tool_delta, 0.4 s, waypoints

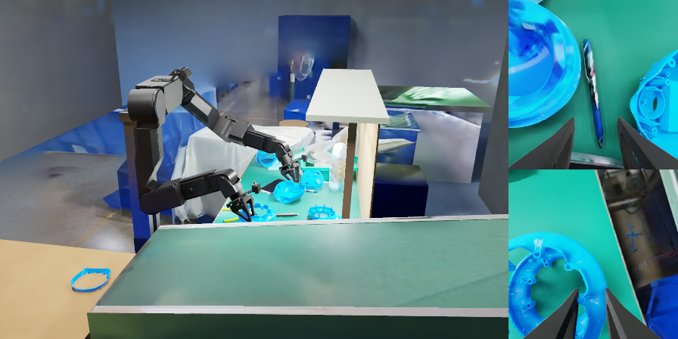R -14 740 1506, 51 83 -23, -43 2 -90, 27. L 193 775 1963, 38 87 -31, -43 -13 -89, 44. Camera 818, 0 34 94, 100 0 0

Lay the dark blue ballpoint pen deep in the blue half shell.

R487501517499500500473 L487501519500499500485
